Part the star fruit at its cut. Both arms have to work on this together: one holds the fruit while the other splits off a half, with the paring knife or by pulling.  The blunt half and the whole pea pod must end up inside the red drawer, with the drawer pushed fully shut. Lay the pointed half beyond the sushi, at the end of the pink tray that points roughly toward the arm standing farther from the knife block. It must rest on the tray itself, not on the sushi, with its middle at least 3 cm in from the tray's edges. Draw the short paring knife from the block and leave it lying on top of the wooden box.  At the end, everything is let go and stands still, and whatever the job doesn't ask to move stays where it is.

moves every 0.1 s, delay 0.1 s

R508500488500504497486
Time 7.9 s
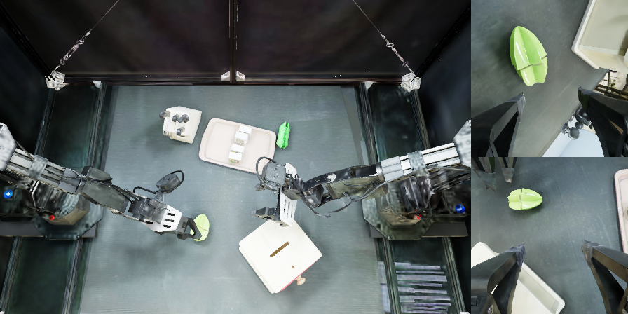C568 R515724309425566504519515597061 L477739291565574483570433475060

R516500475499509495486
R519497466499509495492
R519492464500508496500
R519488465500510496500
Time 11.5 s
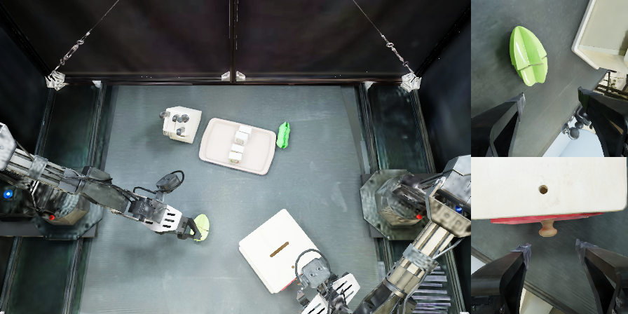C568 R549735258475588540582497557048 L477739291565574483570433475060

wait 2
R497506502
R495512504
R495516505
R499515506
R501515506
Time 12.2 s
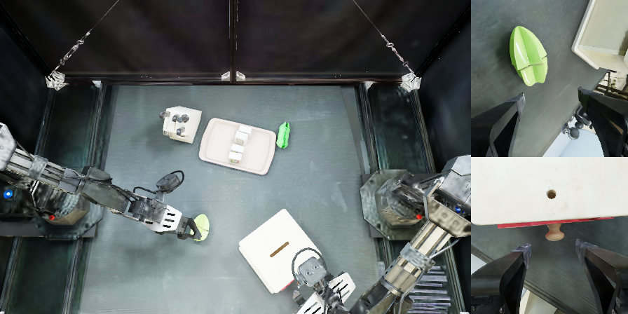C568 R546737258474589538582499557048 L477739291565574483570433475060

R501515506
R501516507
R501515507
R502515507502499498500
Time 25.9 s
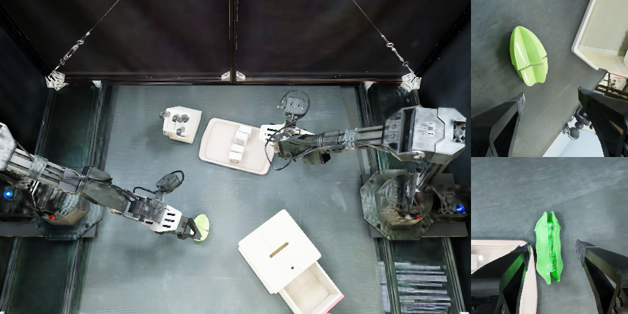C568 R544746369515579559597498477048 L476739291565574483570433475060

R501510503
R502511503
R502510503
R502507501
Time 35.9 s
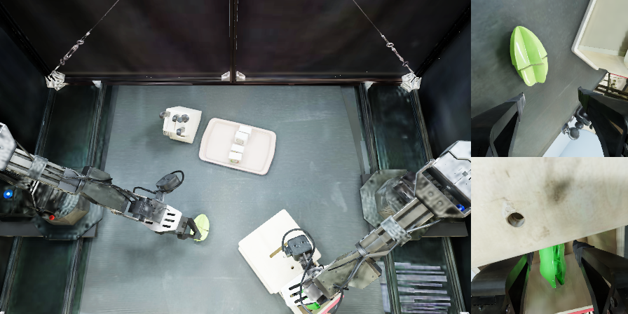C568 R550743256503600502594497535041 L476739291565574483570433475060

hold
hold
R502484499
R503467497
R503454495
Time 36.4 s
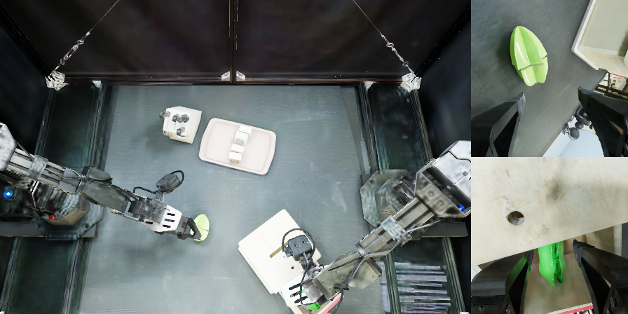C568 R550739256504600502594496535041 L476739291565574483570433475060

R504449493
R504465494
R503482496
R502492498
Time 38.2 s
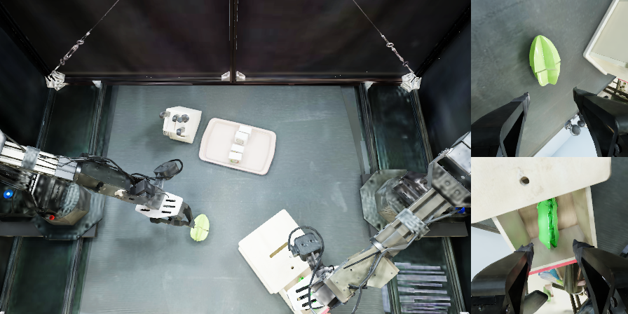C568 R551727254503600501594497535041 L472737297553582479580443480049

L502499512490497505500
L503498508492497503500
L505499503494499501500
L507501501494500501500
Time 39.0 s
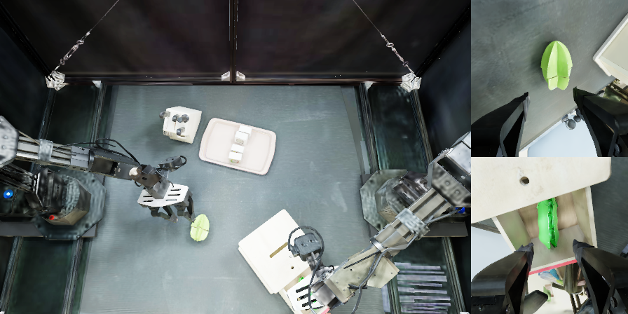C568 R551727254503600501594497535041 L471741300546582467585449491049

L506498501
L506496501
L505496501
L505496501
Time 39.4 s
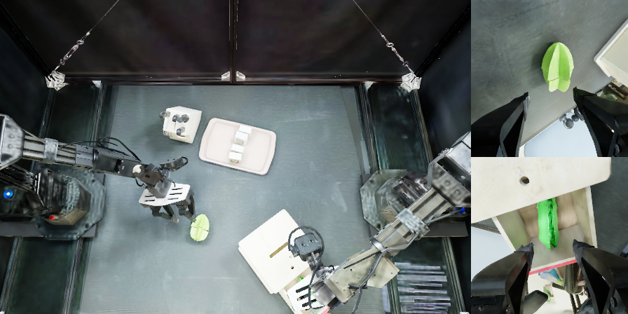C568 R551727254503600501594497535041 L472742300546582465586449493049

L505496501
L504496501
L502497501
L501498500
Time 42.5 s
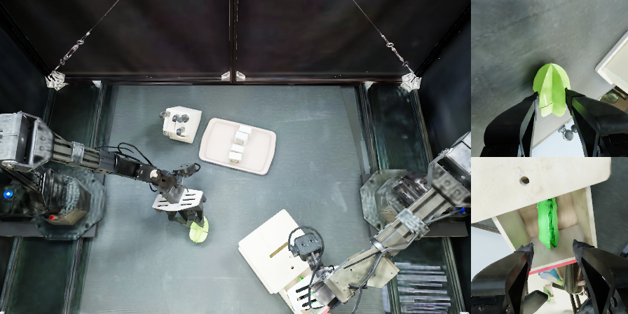C568 R551727254503600501594497535041 L479749298546581464585448492027

R491490514503506503511 L497490501
R482480528506511507511 L496479503
R475470538508515509507 L496470504
R472465542508516510500 L497466506
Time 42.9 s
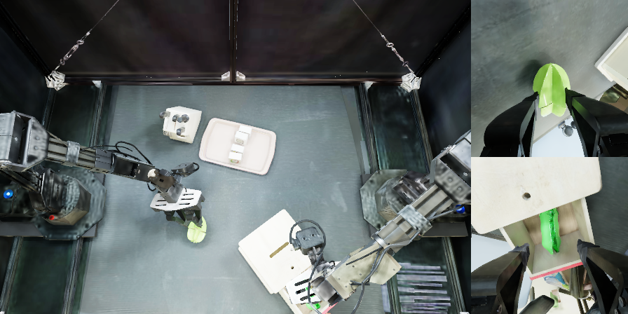C568 R548723259499600506596499528051 L477746298544582463586450492027

R473463542509516511500 L505459508500498493490
R473462543509516511500 L513452510500497488490
R473463542509516510500 L528453511499497487490
R473463543509516510500 L540458511498497488490
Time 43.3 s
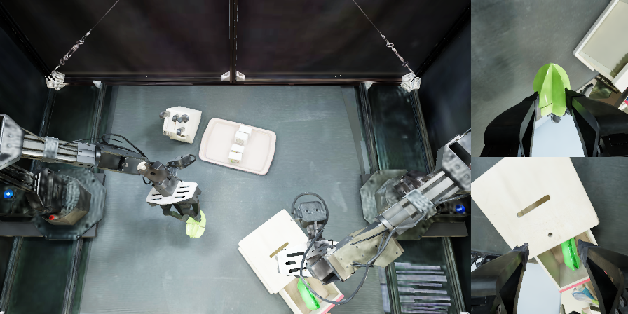C568 R538709275488597519599510508052 L481731300552577463581442493027

R475469540509515510500 L545467511498497490490
R477473536508513509500 L543475510498497492490
R481478529507511507500 L537481509499498493490
R481483529507511507500 L537481508499499494490
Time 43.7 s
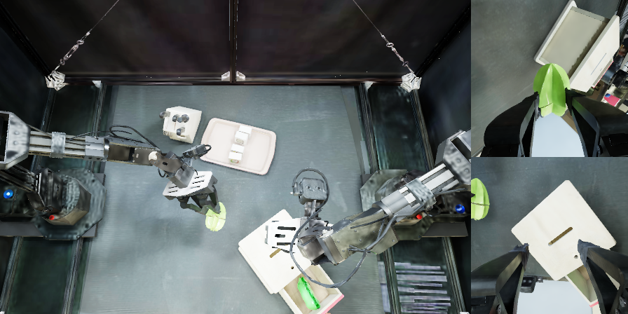C568 R531700287482594530598521494052 L495722302560571462575434496027

R481488528507511507500 L537481508499499494490
R481493526506511506500 L535482509499498494490
R486497518505507504500 L524486508499498495490
R489503513504505503500 L520486507499499495490
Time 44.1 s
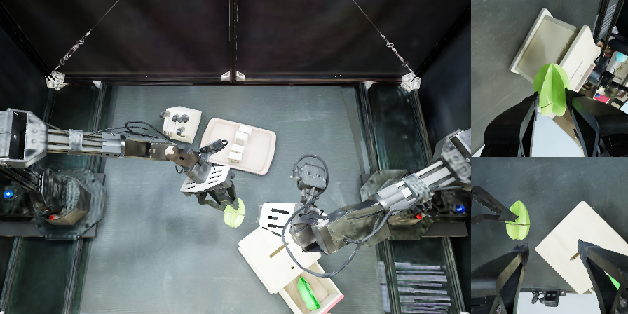C568 R526696294479590538594529484052 L505718303563567462572430497027

R490508509503505502500 L519486506499499495490
R490511509503505502500 L519485507500499495490
R492512509504504501500 L516486507500499496490
R494511509503503500500 L514487506500499496490
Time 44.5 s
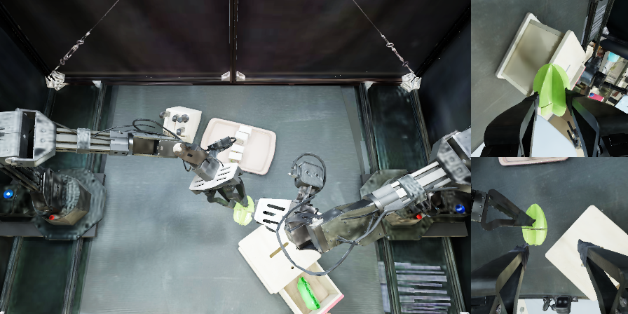C568 R523697296477588541592533480052 L510716304566565461569428497027

R495511508503502499500 L512489506500499496490
R496511508503502499500 L511489506500499497490
R496511508503503500500 L511489506500499497490
R496511508503503500500 L511488506500498497490
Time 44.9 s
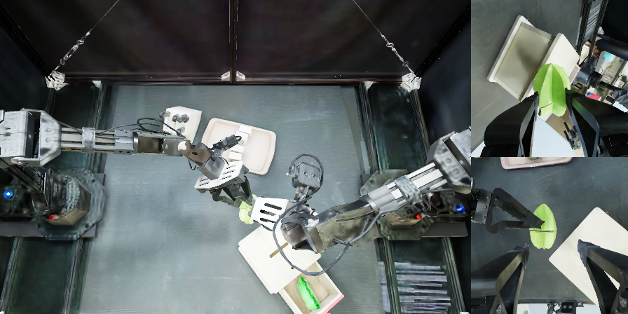C568 R522699297477587543591534479052 L513714304567563461568427497027

R497510507503502499500 L509490506499498497490
R498508506503501498500 L506491505500498497490
R499507505 L504492505
R499507505 L504492505
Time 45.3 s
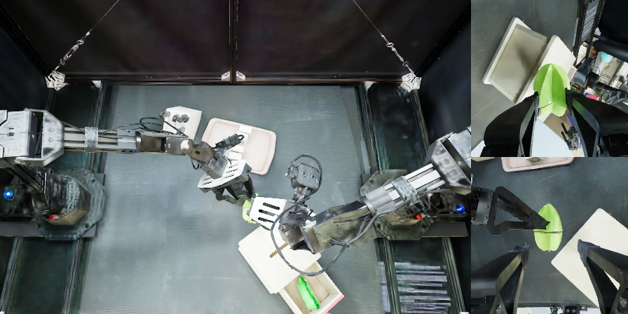C568 R521700298477587544591535478052 L515714305568563461567426498027

R499506505 L503492505
R499506505 L503492505
R500505504 L503493504
R500503503 L502494503
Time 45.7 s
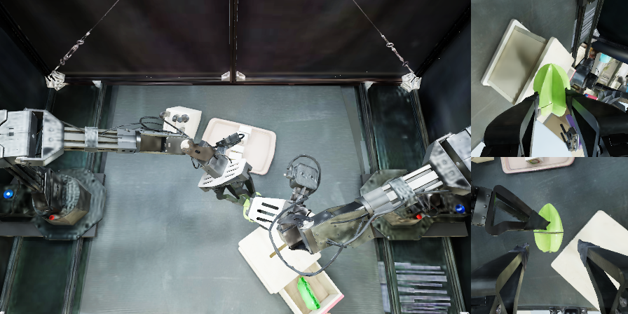C568 R521701299478586545591534478052 L515713305568562462567426498027

L501495501
L500497500
L500497500
L500498500
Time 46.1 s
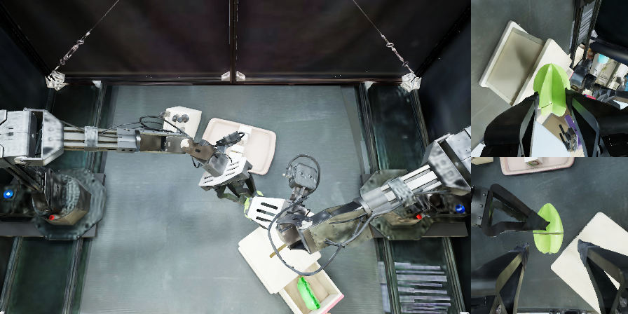C568 R521701299479586546591534478052 L516712306569562462566425499027

hold
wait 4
R497508500500501501500
R493513500
R492516501499501501500
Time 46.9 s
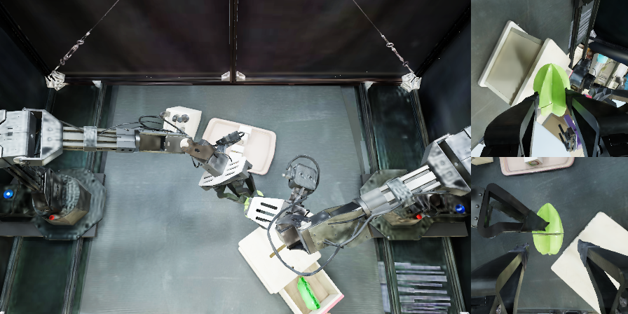C568 R520703299478586546591535477052 L516712306569561462566425499027

R496511501
R496509501
R497509500500501500500
R497509500
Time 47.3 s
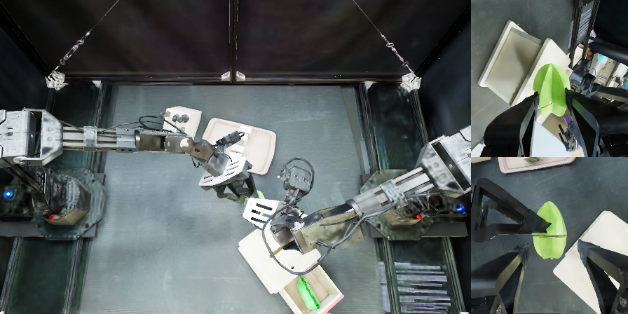C568 R518707300478586545591535476052 L516712306569561462566425499027

R497507499
R497507500
R497508501500501500500
R498505501
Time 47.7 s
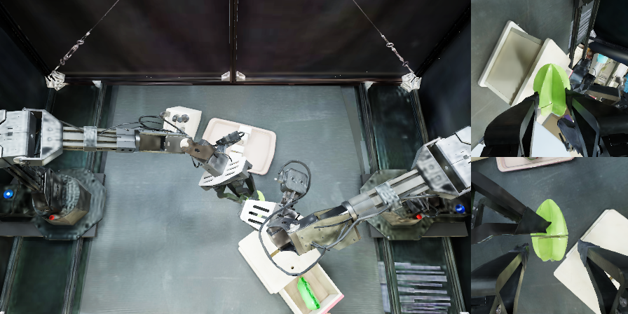C568 R517710299479586546590535476052 L516712306569561462566425499027

R499503500
R499502500
hold
hold
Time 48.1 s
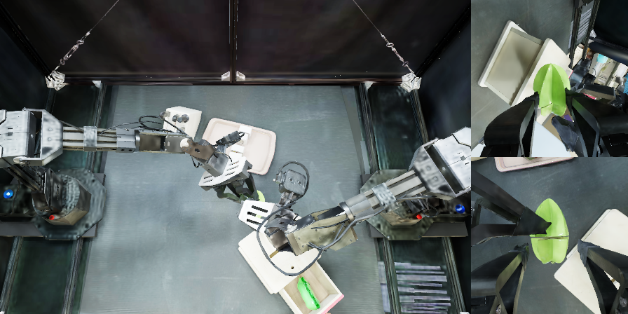C568 R517711300479586546590535475052 L516712306569561462566425499027

R500500500500501500460
R500500500500501500460
R499500499500500501462
R499499499500500501471
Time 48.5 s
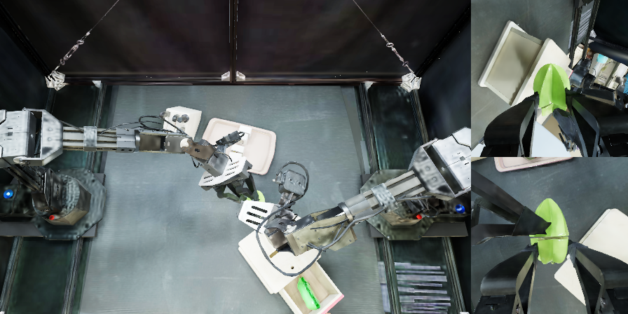C568 R517711300479586546590535475030 L516712306569561462566425499027

R500499500500500500471
R500499500500500500471
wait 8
R498498495 L501500505
R498498492 L502501509
R498499492 L502501509
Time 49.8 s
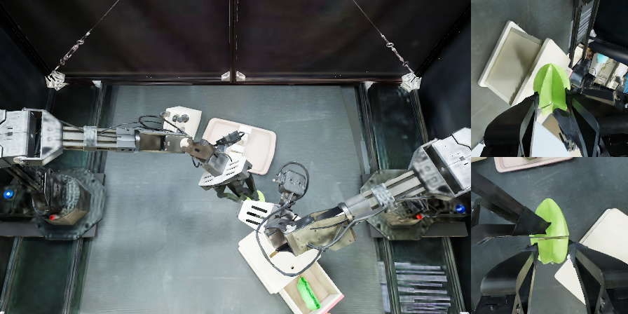C568 R517711300480586546590535474030 L516711306569561461566425498027

R498499489 L502504511
R497499486 L503504514
R497499484 L504504517
R497499482 L505505520
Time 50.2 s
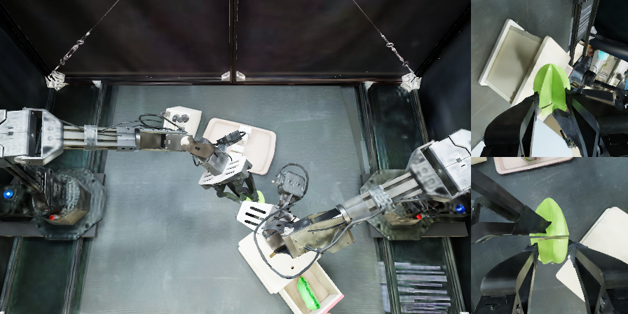C568 R516711298480586547590535474030 L516711307569561460565424497027

R498499483 L504505519
R499500490 L502506507
R500501495 L501506501
R500501496 L500505499
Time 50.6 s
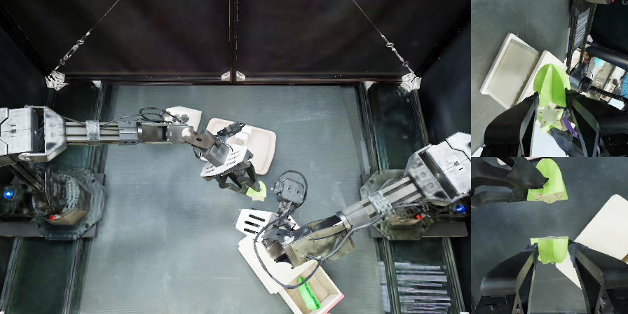C568 R515710295479586546590536475030 L517711312570561462565424499027

R500501496 L500505499
R501501497 L500506500
R501501498 L500505499
L500504499
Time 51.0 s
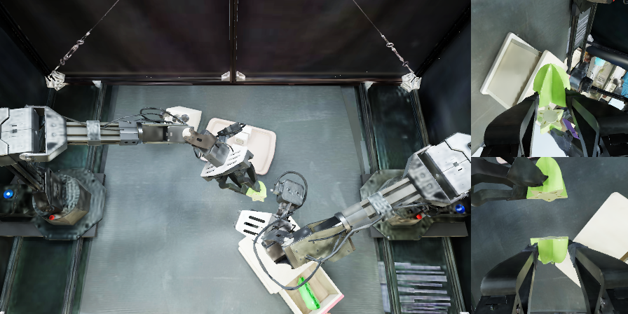C568 R515710294479586546590535475030 L517712312570561462565424499027

L500503500
hold
hold
hold
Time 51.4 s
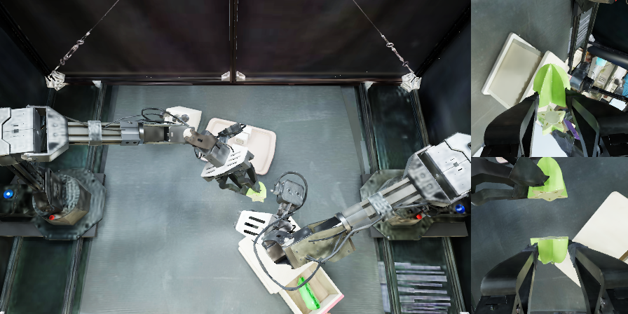C568 R515710294479586546590535475030 L517712312569561462566425499027

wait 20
R506501493499497499490 L501503505506505500490
R512501484499494497490 L501506511513510500490
R517500479498491496490 L502506515517513500490
R520498477498490496490 L503506519518513499490
R521496478498490496490 L503506519518514500490
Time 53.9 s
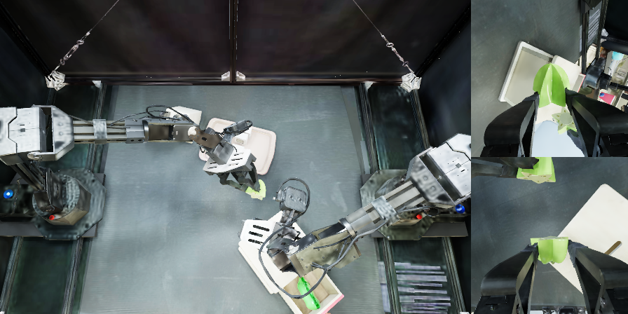C568 R520712288479588543593531481030 L517716315564568464564427476027

R521496478498490496490 L503506519518514500490
R521496477498490495490 L502505519518514500490
R521495477498490495490 L502504520518514500490
R521496478498491496490 L503503520518513501490
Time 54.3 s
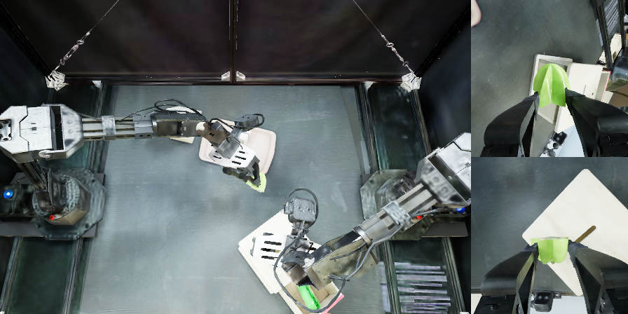C568 R526711279480590538596525491030 L518718321557576468558436450027

R521495478498491496490 L503503520518513501490
R521496477498490496490 L503503520519513502490
R521496478498490495490 L503503520519514502490
R521496478498490495490 L503503519519514502490
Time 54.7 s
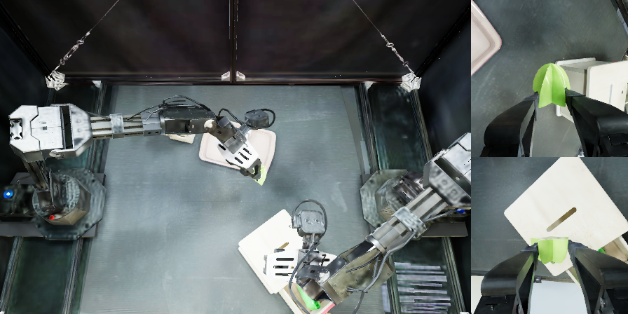C568 R533711271481592534598520501030 L518721328550584477549451428027

R521496478498490496490 L503503519518514503490
R520497477498490496490 L503502518518514504490
R520497478498490496490 L503502517518514504490
R518497480498491496490 L504502515519514504490
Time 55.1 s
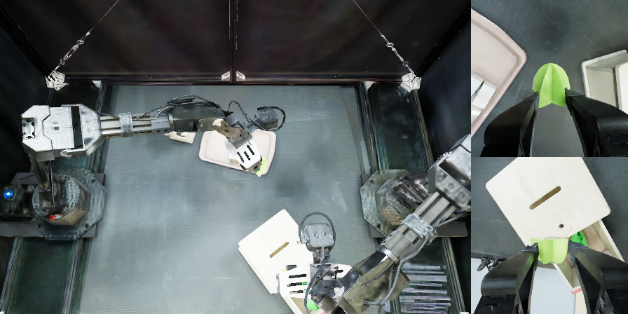C568 R539711263483594531598514512030 L518724335542590488537471412027

R517497480497492496490 L504502514519514504490
R515498482497492497490 L504502513518514505490
R513499483497492497490 L504502514518514506490
R511500484498492497490 L504501514518513507490
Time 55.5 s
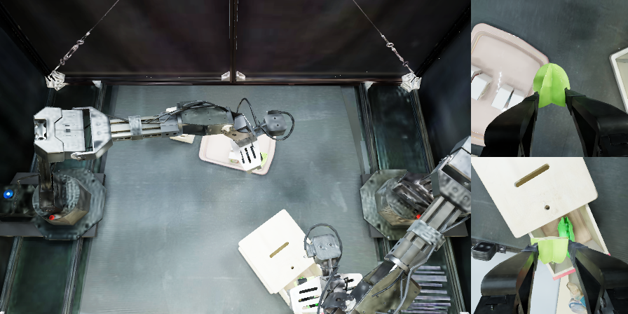C568 R545712257485595527597509521030 L519726341534594501522493403027

R511502485498493497490 L504502514518513507490
R508505487498493497490 L504502513518513507490
R507509489498492497490 L504502514518512507490
R504513493498492497490 L504503514517512509490
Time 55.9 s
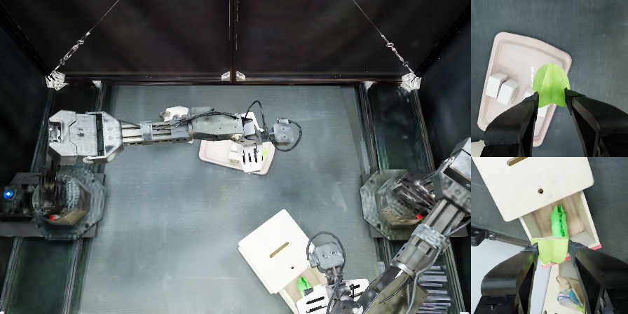C568 R548713253486596524596507528030 L519729347526595517506516401027

R504517497499493496490 L504502512517512509490
R502518501499495496490 L504502512517512509490
R499518504500497497490 L504502511517511509490
R497518506 L503503510517511510490
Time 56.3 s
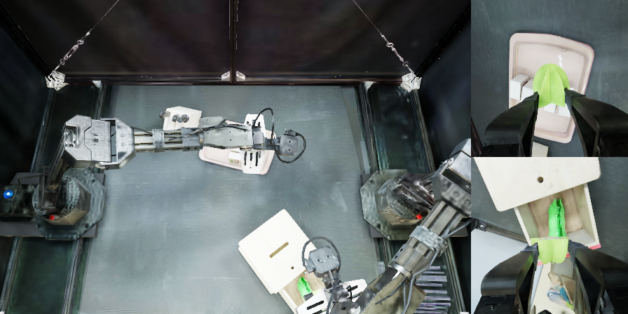C568 R549717252488597521594504535030 L520733352517593532488534407027

R497519507 L504503509517511511490
R497520508 L504504507517511511490
R497520508 L504504506516511511490
R496522509 L503504505516511512490
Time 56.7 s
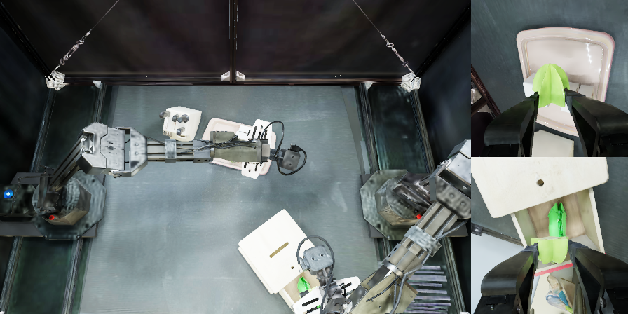C568 R548723254488597521594504535030 L520737355508588548468548418027

R496524509 L503504504516510512490
R495525510 L503507502514508510490
R495524510 L503509499512507508490
R496517508 L503503499508505504490
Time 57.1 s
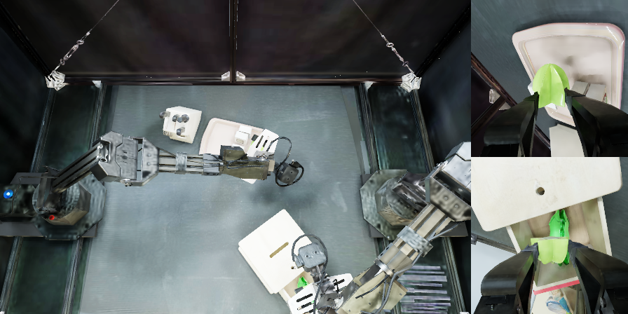C568 R546731256488597521594504535030 L520743357501580561452554431027

R498513506 L503503499504502501490
R499511505 L503504499
R499510506 L502505500
R499509505 L502503499
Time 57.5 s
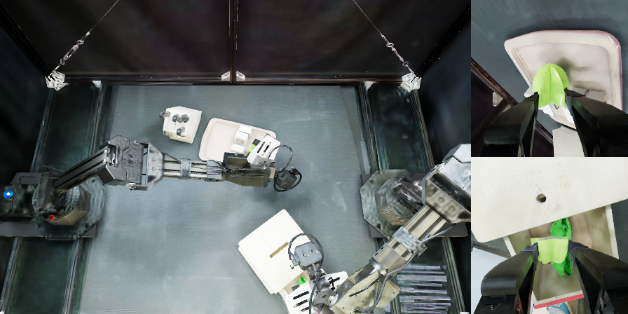C568 R546734257488597521594504535030 L520746357501578562449554433027

R499508505 L502503499501500497490
R499508505 L500504499
R499508506 L500505499
R499508506 L500504499
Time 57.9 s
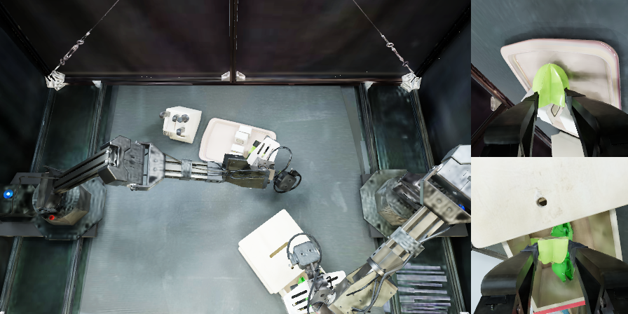C568 R545736257488597521594504535030 L520748357502578563449555434027

R500506505 L499503499
R500504504 L498504498
R500503504 L498503498
R500503503 L499503499
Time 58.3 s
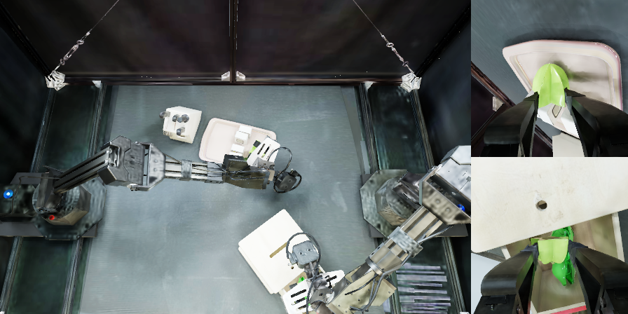C568 R545737258488597521594504535030 L521749357503577563449556435027

R500503503 L498503499
R500503504 L498502499
R500502503 L499501499
R500501502 L499502499
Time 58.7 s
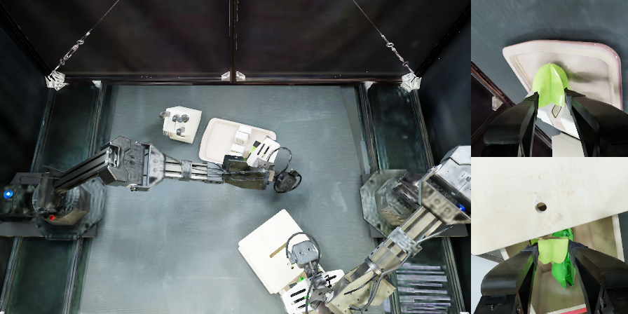C568 R545737258489597521594503535030 L521749357503577564449556435027

L499502499
L499501499
L498502499
L499501499
L499502499
L499502499
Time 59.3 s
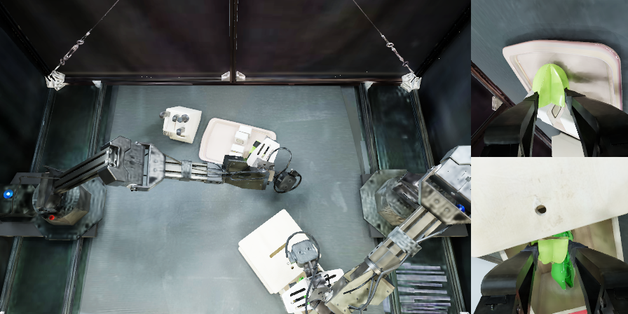C568 R545737258489597521594503535030 L521749357503577564450556434027

L499502499
L499502499
L499502499
L499502499
L499502499
L499502499
R500500501500500500514 L499502499500499500517
R500500500499500500511 L499502499500499500517
R500500500500500500509 L499501499500499501514
L501495500
L502494500
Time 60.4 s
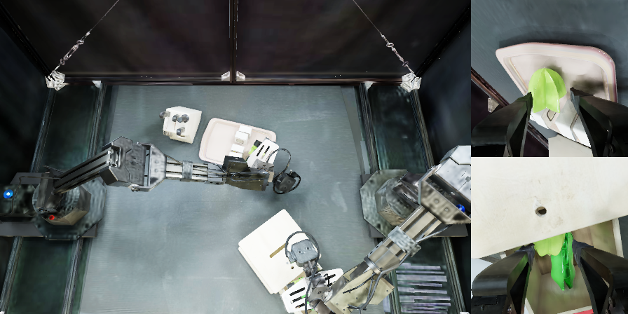C568 R545738259489597521594503535040 L520751357502578563450555433042

L502495500
L503495500
R503489496 L502485495
R505478493 L501475491
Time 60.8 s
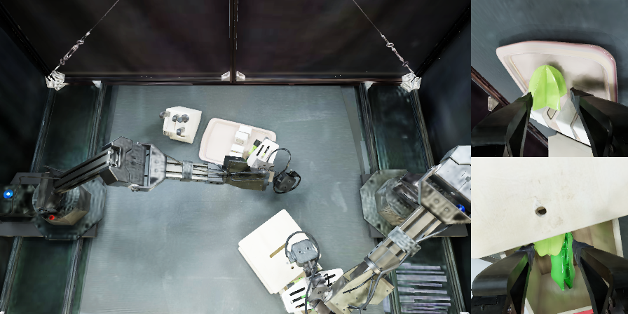C568 R545737259490597522594502535040 L520750357501577563450555433042

R506467489 L501466488
R505462486498499502500 L503458487
R503472488498499502500 L503467492500501497500
R500483492498499502500 L502479496
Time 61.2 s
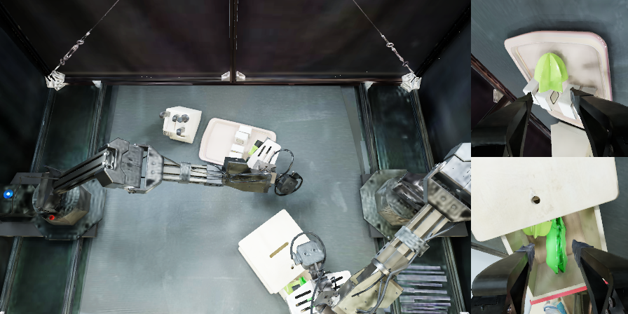C568 R547729257490597523594501535040 L520742353500577564449555434042

R499490494 L502487499
R499492495 L501489500
R498492495497500502500 L501489500
R498492495497500502500 L501489500
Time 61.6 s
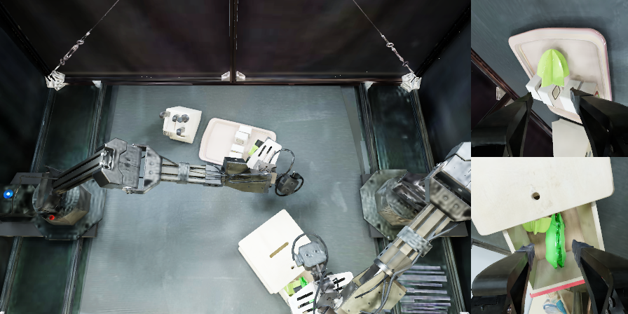C568 R547728257490597523594501535040 L520740353501577563449555434042

R499494495 L501492500
R499497497 L500497500
R500498498
hold
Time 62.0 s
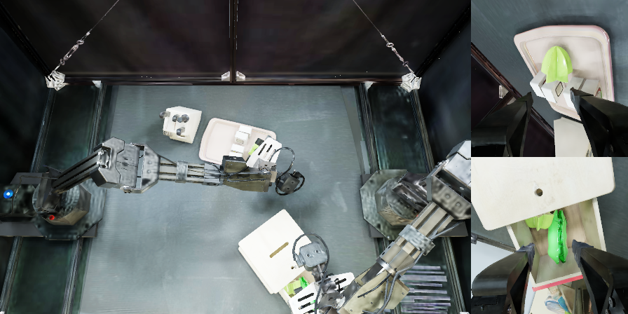C568 R547727256489597521594503535040 L520738353502577563450556434042

hold
hold
hold
R509498489500496501461
R519495477499491503461
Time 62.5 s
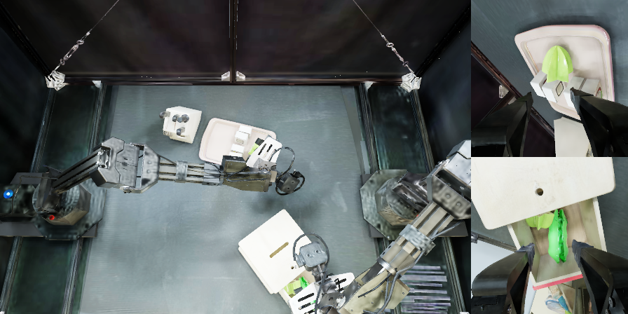C568 R548726255488597521593503536026 L520738353502577563450556434042

R525494471498489503475
R527498470498489503495
R526504472499490502500
R526508474500490501500
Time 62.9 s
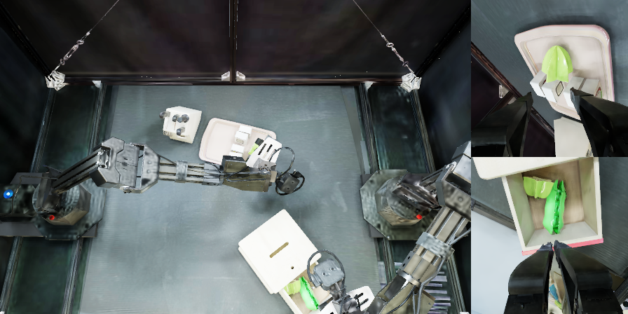C568 R556724243481597515587509549000 L520738353502577563450556434042

R523520479504491499500
R520531482507493498500
R517535486508494497500
R512538490508496497500
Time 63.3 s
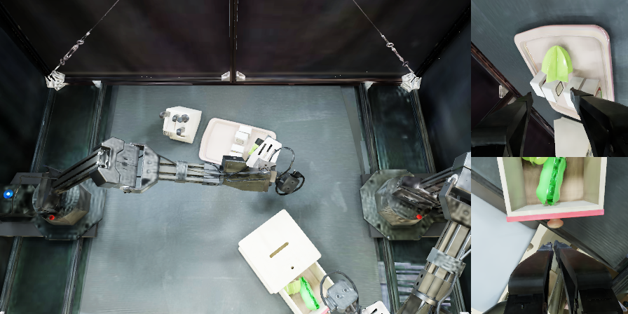C568 R564731236481597517581506558000 L520738353502577563450556434042

R508540493508498497500
R501538502508500498500
R495534510508502498500
R487523521506502498500
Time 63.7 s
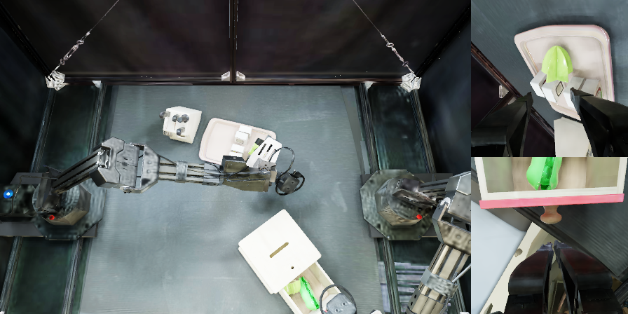C568 R565742234483596524580500560000 L520738353502577563450556434042

R481514531504502499500
R476509539503502499500
R475505542
R482503533
